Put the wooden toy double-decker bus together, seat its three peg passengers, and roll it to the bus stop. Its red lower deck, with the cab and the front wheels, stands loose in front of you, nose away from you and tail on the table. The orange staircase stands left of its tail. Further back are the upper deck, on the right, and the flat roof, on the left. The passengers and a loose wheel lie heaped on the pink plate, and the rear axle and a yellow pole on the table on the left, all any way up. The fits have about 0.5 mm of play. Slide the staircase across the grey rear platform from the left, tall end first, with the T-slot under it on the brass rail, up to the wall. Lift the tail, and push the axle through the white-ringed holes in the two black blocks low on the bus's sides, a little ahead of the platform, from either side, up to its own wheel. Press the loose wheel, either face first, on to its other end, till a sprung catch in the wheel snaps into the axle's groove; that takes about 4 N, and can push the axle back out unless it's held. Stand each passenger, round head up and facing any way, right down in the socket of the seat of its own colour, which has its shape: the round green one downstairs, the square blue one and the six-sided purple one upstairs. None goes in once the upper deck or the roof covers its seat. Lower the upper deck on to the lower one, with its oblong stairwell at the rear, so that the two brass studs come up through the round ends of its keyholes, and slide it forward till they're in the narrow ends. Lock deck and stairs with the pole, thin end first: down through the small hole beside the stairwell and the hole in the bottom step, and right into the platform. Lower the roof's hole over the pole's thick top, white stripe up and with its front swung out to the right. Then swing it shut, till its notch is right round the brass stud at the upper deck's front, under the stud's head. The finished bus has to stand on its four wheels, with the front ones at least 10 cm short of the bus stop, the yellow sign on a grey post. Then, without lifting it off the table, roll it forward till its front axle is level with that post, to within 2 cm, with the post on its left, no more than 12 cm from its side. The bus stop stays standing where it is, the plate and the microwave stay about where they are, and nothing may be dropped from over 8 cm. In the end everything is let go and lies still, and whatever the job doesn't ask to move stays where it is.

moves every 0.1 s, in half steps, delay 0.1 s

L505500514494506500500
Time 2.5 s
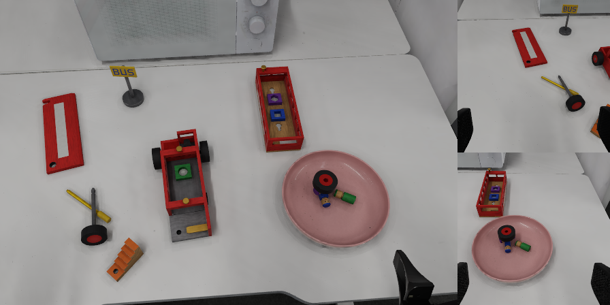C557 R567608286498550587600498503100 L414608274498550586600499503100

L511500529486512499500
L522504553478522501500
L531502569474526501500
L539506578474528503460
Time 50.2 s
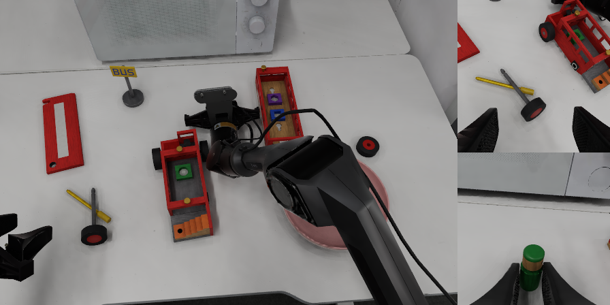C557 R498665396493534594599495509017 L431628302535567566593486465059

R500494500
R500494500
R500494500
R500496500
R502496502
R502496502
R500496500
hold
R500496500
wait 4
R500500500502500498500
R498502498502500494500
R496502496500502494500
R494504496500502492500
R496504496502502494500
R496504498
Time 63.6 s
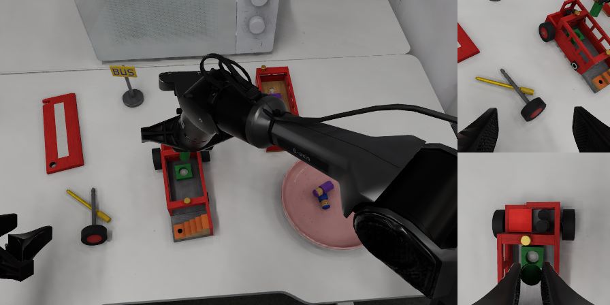C557 R484640344476591533596519519016 L431628302535567566593486465059

R486530507506500506500
R488520507506498504500
R490516506
R490512506
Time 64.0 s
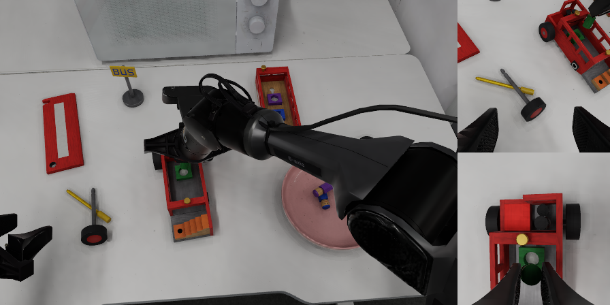C557 R483646344475591534596520519016 L431628302535567566593486465059

R490510506
R490510506
R490508506
R490508506
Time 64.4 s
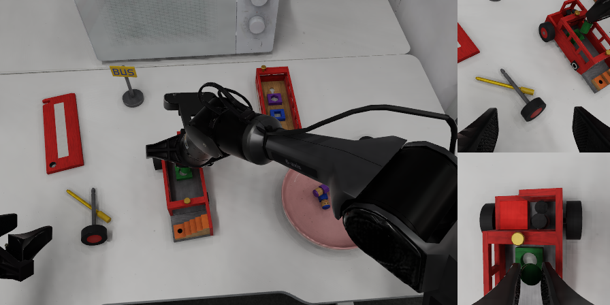C557 R483649344474591534596520519016 L431628302535567566593486465059

R490508506
R490504506
R490498506
R490494508
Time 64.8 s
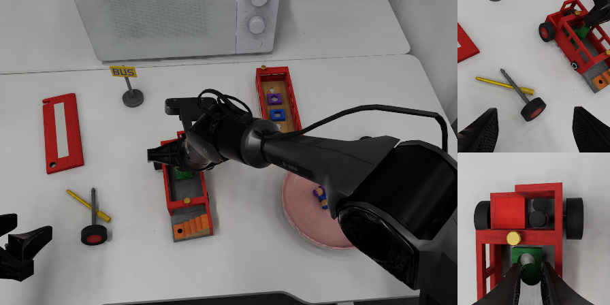C557 R483652344474591534596520519016 L431628302535567566593486465059

R490490508
R490490506
R490488506
R490488506
R490490506
R492490506
R494490506
R494494504
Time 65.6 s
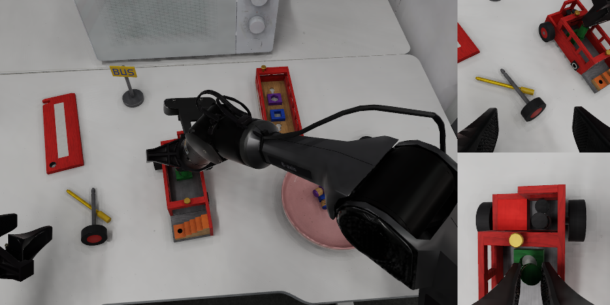C557 R483651344474590535596520519016 L431628302535567566593486465059

R496496502
hold
hold
hold
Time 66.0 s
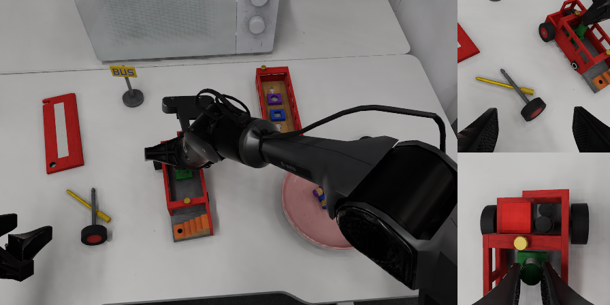C557 R482651344473590535596521520016 L431628302535567566593486465059

hold
R498506502
R496510504
R496514504
R494516502
R496510502
R498506502
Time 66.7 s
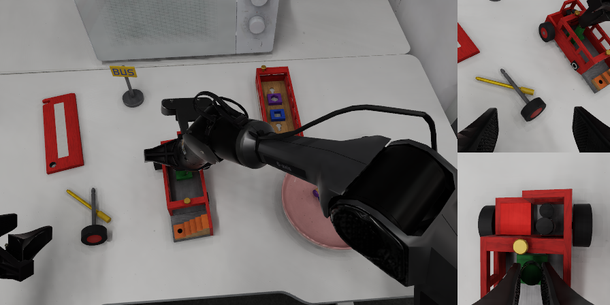C557 R481653345473590535596521520016 L431628302535567566593486465059

hold
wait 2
R500502504
R502502506
R504502508
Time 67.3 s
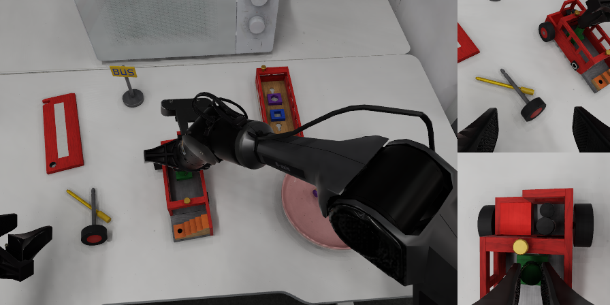C557 R481653345473590535596521520016 L431628302535567566593486465059

R504502506
R502502502
hold
hold
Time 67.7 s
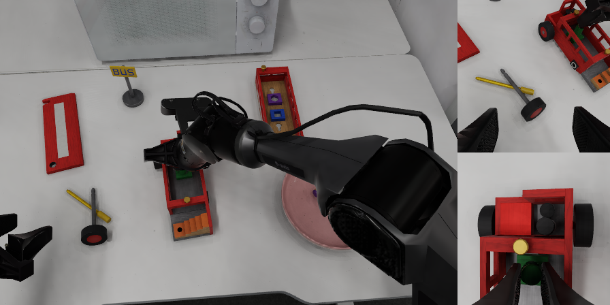C557 R481653345473590535596521520016 L431628302535567566593486465059

hold
hold
hold
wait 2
R502502502
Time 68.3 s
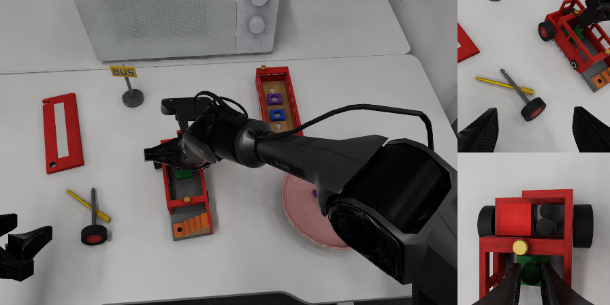C557 R481653346473590535596521520016 L431628302535567566593486465059

R504504504
R504504504
R504504506
hold
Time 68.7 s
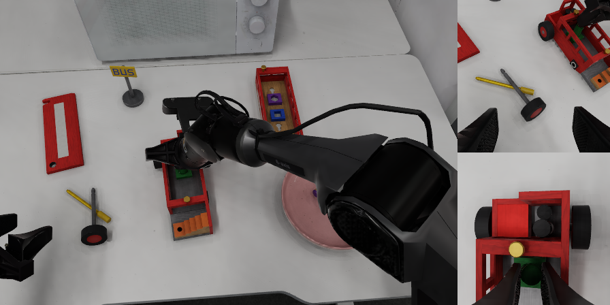C557 R482653346473590535596521520016 L431628302535567566593486465059

hold
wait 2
R502502498502500498500
R502502498504500496500
R500502500506500494500
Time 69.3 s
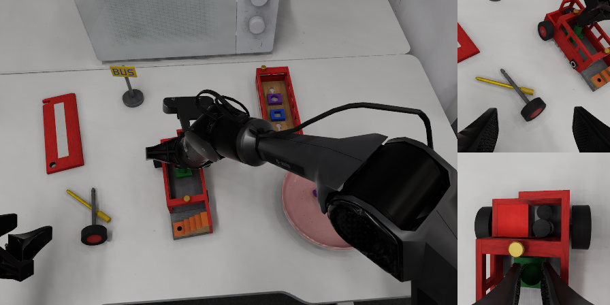C557 R482654347473589536596521520016 L431628302535567566593486465059

R500502500508500494500
R502504498508500492500
R502504496508502492500
R502504494508502492500
